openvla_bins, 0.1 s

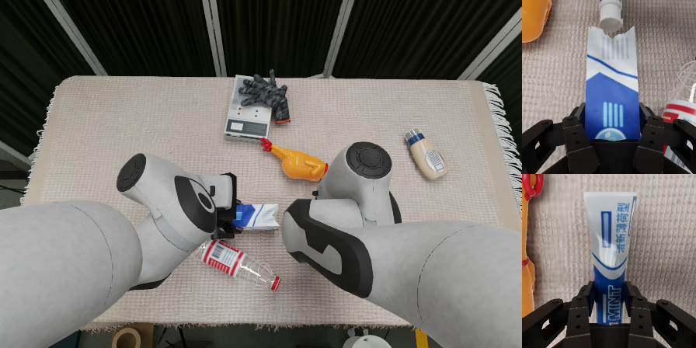R 146 101 790, -5 38 93, 2 93 -38, 33. L -58 104 786, 46 33 83, 2 93 -38, 52. Camera 844, 1 -37 -93

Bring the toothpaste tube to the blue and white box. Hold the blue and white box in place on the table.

119 128 127 128 128 128 98 128 128 128 128 128 128 37
